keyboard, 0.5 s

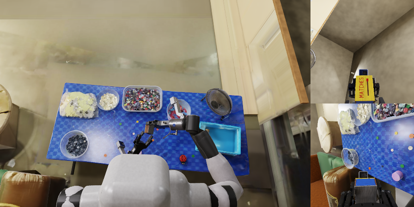R -10 1114 286, -76 64 12, 63 77 -10, 42. L -36 1131 229, 57 -37 74, -64 -76 11, 62. Camera 1419, 1 94 34, 100 -1 0

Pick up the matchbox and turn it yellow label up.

R> x42 L> d6 r4 w7
